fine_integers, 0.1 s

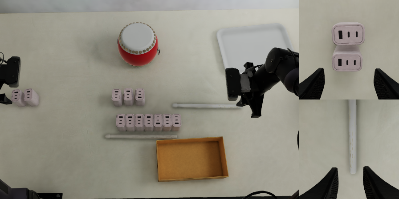R 347 -267 92, 0 17 -99, 100 4 0, 29. L 336 452 88, 1 -9 -100, -99 -15 1, 60. Camera 17 -13 858, 38 3 -93, 5 -100 -1
34745,-26667,9217,-20879,-21812,-1779,2884,33574,45201,8846,23289,-20099,976,6045

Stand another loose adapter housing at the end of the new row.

34759,-26657,9220,-20882,-21805,-1790,2978,33830,45222,8459,23330,-20172,1208,6200
